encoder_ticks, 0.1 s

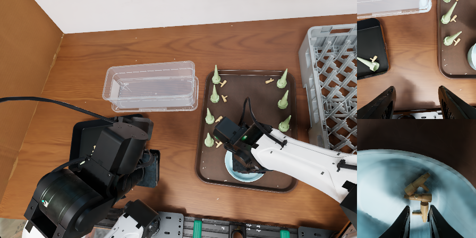R joints 53 102 57 -47 5 48, 191 -40 30, 5 -7 -100, 5 -100 8, 18. L joints -29 45 64 -83 -12 -23, 150 205 249, 50 -3 -87, -6 -100 0, 43. Camera 40 24 754, 37 22 -91, 10 -98 -19
2649,3206,2701,1513,2102,2592,18,1719,2557,2772,1108,1916,1788,43

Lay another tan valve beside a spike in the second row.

2643,3226,2696,1520,2107,2576,20,1719,2557,2772,1108,1916,1788,44
